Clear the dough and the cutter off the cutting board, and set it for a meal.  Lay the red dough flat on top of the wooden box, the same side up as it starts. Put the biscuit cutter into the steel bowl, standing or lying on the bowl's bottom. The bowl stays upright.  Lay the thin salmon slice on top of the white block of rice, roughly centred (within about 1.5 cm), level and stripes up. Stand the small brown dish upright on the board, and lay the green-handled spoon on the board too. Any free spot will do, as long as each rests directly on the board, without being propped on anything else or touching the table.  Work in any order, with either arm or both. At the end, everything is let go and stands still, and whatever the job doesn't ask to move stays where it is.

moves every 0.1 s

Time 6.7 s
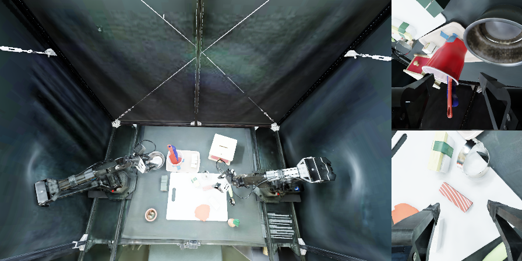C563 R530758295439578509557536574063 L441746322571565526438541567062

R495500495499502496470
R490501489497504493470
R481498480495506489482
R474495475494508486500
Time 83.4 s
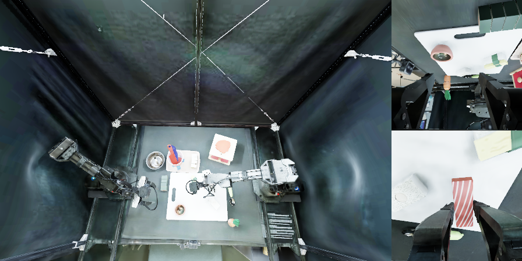C563 R522764289504600501476500597024 L448743274570570487518499598062

R499494498
R499495498
R500497498
R499498499
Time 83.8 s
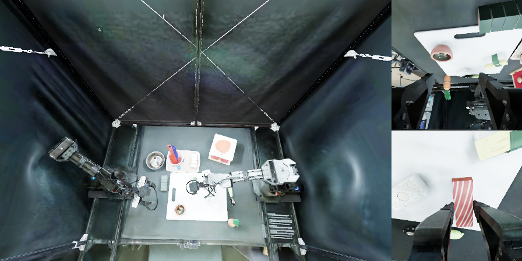C563 R522763289503600501475500597024 L448743274570570487518499598062

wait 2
R501499497500503500490
R501498494500507501490
R503497489500513500490
R504497487500517500490
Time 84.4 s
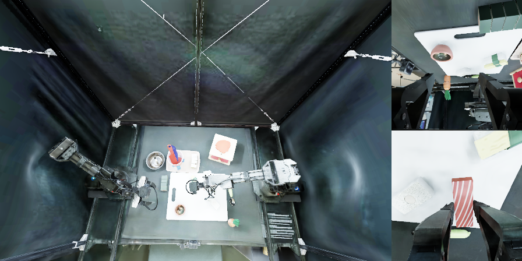C563 R522762286503600500486500599024 L448743274570570487518499598062

R507498485500519499490
R507499484500520499490
R508501484500521499490
R509502484500520499490
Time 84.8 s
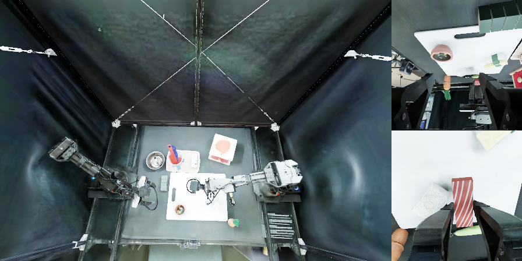C563 R523760281502600500512500599024 L448743274570570487518499598062

R510503485500520499490
R509503486500520499490
R510505485500520499490
R511506485501520499490
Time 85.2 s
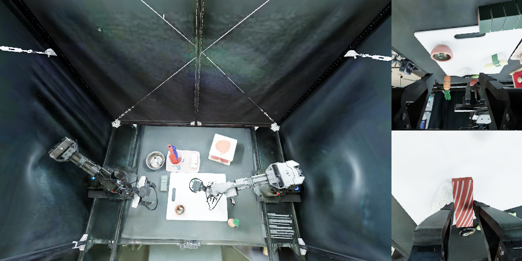C563 R525760275501600499538500593024 L448743274570570487518499598062

R511508485501520499490
R511509485500520499490
R511511487500520498490
R511512486500520498490
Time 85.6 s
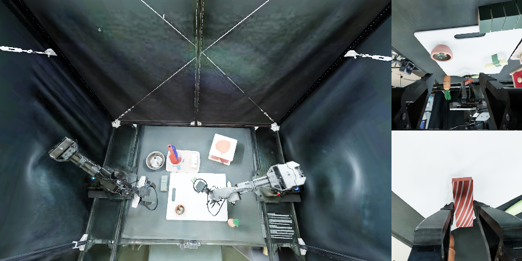C563 R527762270501600499560500580024 L448743274570570487518499598062

R511518487501518498490
R510521490501514498490
R509520495501508498490
R508521500502504497490
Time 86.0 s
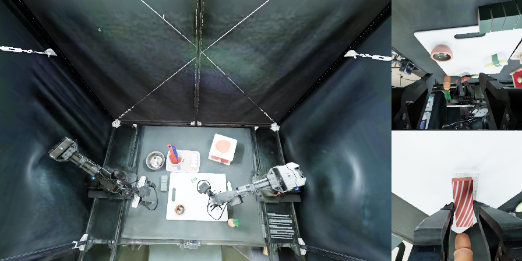C563 R528765265499600498572502570024 L448743274570570487518499598062

R507521502502502497490
R508522502502502497490
R507520502501502497490
R508517503501501497490
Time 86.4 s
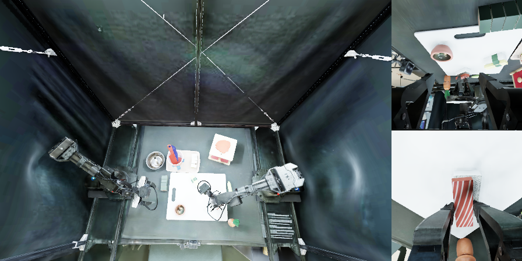C563 R529769265499600498573502568024 L448743274570570487518499598062

R508514503501501497525
R507512503502501497525
R507511504502501496520
R507511503502500496500
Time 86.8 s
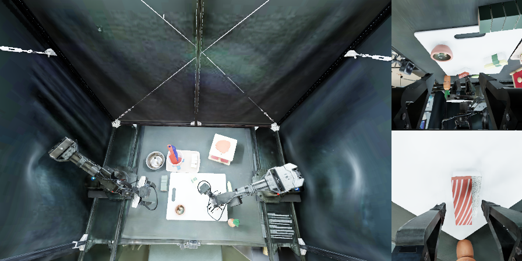C563 R529770265499600498573502568047 L448743274570570487518499598062

R507510503501500497500
R506509503501500497500
R506508503
R503505504501500497500
R501502505501500497500
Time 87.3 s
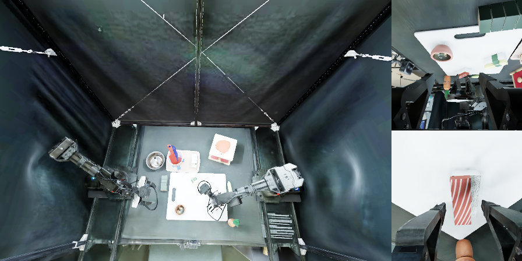C563 R529770265500600498573501568047 L448743274570570487518499598062

R500502505
R499503504
R500505504
R501505504
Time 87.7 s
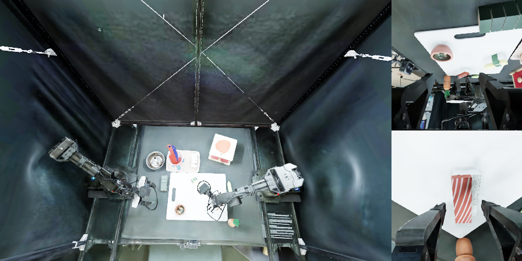C563 R529769265500600499573501569047 L448743274570570487518499598062

R501506504
R501506504
R501506504
R501506504
R501506504
R501505504
R501503503
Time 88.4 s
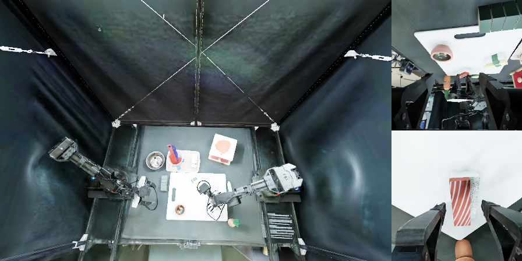C563 R529770266501600499573500568047 L448743274570570487518499598062

hold
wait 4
R501489500
R501477500
R509470507500507501500
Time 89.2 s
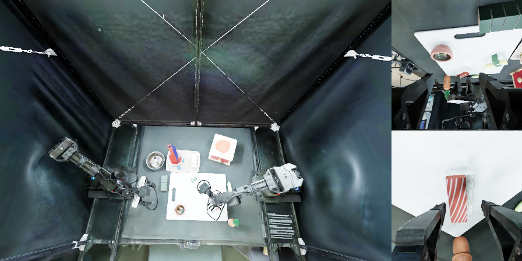C563 R530767266504600500574498568047 L448743274570570487518499598062

R518467514500514502500
R528477520500519502500
R535489523500521500500
R526497516500514500500
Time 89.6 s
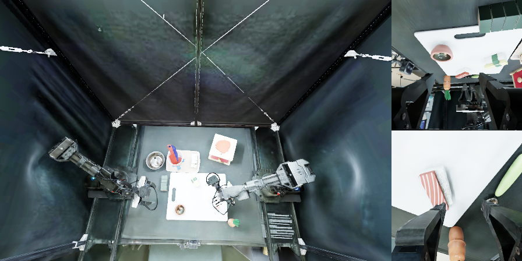C563 R537760272502600500585499553047 L448743274570570487518499598062

R526501516500515500500
R528502517500517500500
R524502515500514500500
R521503513500512500500
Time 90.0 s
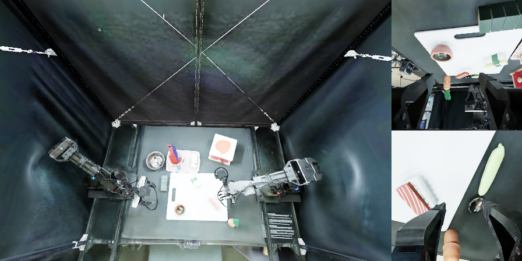C563 R546760278501600499593499536047 L448743274570570487518499598062

R520504511500511500500
R519504511500511500500
R517504510500510500500
R514504507500508500500
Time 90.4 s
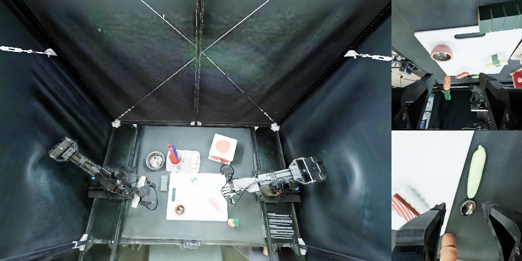C563 R551761282501600499597500525047 L448743274570570487518499598062

R512504506500506499500
R511504505500506499500
R511504506500506499500
R511504505500506499500
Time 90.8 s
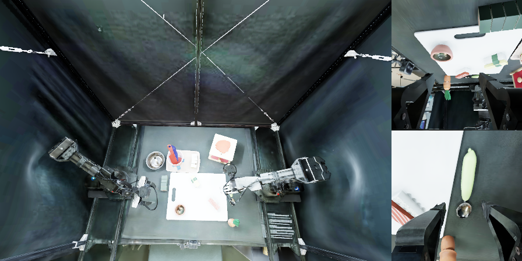C563 R554761283501600499598500519047 L448743274570570487518499598062

R511503505500506499500
R509503504500504499500
R506503502
R505503501
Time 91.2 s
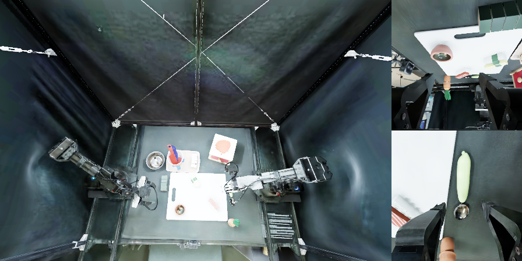C563 R555761284501600499599499516047 L448743274570570487518499598062

R504503501
R504503501
R504503501
R504503500
R504503500
R503502500
R503502500
R503502500
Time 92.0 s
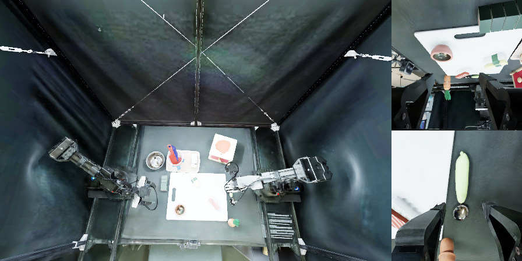C563 R556762285501600499599499516047 L448743274570570487518499598062

hold
hold
hold
hold
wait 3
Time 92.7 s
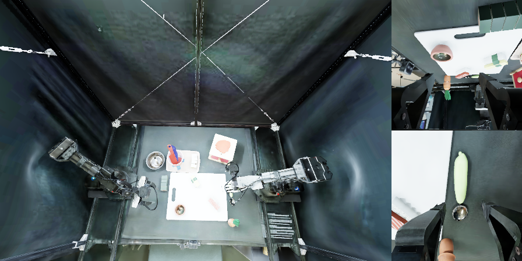C563 R556762285501600499599499515047 L448743274570570487518499598062

R501508500500500501484
R502516500500500500484
R503523500500500500491
R504527500
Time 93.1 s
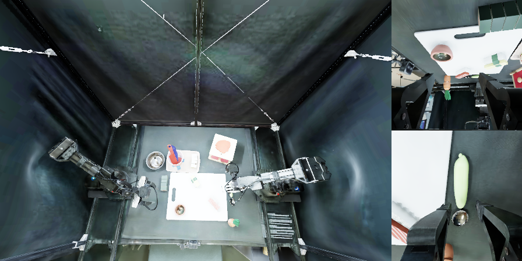C563 R557767285500600499599500515032 L448743274570570487518499598062

R503527500
R503525500
R502523500
R502523500
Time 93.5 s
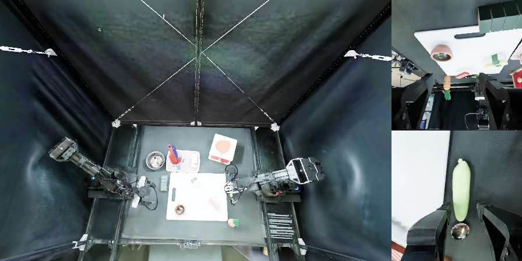C563 R557775285500600499599500515032 L448743274570570487518499598062

R502516500500500499468
R502508500500500499468
R502504500500500499480
R503504500500500498480
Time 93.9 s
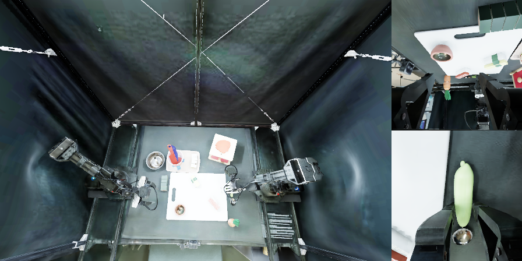C563 R557777285500600499599501515021 L448743274570570487518499598062

R502504500500500498480
R502495500
R501486500
R499473500
R495464500
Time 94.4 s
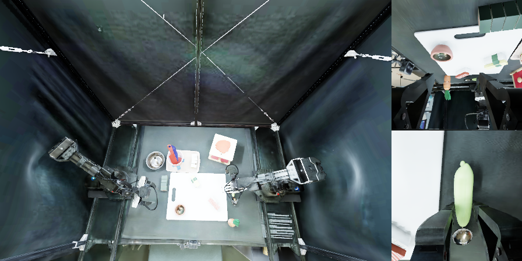C563 R559772285502600499599498515021 L448743274570570487518499598062

R495465500
R495470500
R496481500
R495489500
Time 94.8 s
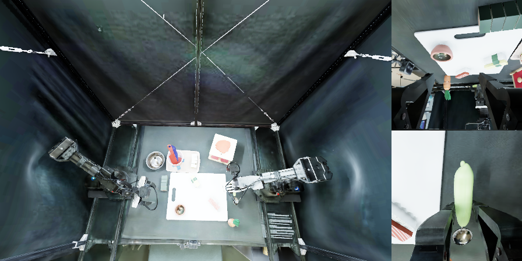C563 R559764285503600499599498514021 L448743274570570487518499598062

R495495500
R495496500
R495496500
R495496500
R495496500
R495497500
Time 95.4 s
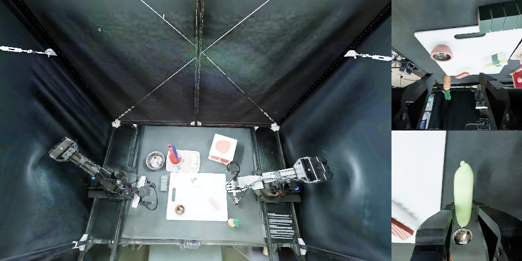C563 R558763285502600499599498514021 L448743274570570487518499598062

R496497500
R497498500
R498499500
R498499500
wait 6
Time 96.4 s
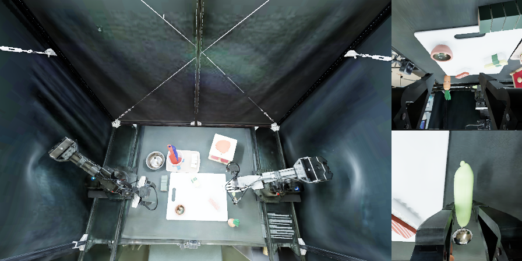C563 R557763285501600499599499514021 L448743274570570487518499598062

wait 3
R492501503500497500490
R483501506500495500490
R471503510500494500490
R464505512500493500490
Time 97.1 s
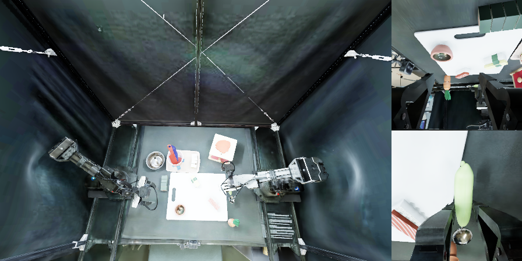C563 R551763287502600499598499521021 L448743274570570487518499598062

R467506511500493501490
R470511510500493501490
R473514508500493500490
R479513507500495500490
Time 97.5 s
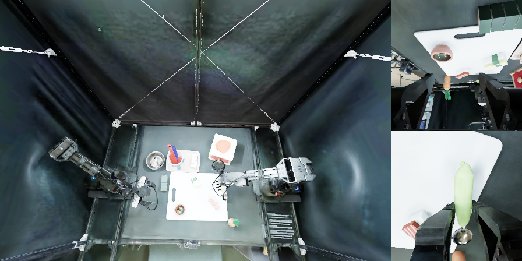C563 R540767290502600499596498529021 L448743274570570487518499598062

R485514505500497501490
R490515503
R493513502500498500490
R496511501
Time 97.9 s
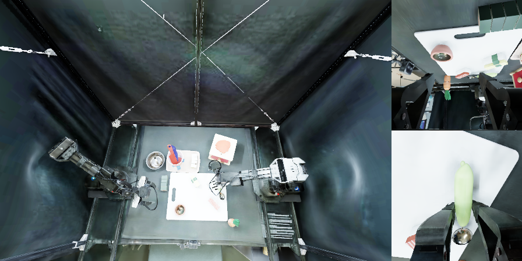C563 R537772291502600499595498531021 L448743274570570487518499598062

R498509501
R498508501
R500509501
R501508501
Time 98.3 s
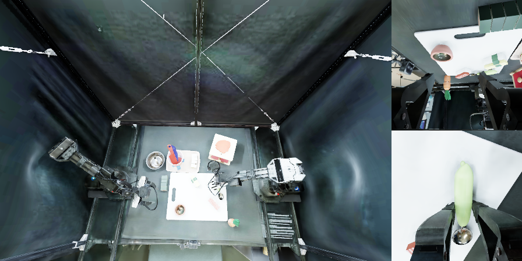C563 R536775291501600499595499531021 L448743274570570487518499598062

R503505500500500500524
R504504500500500500524
R504503500500500500519
R505503500
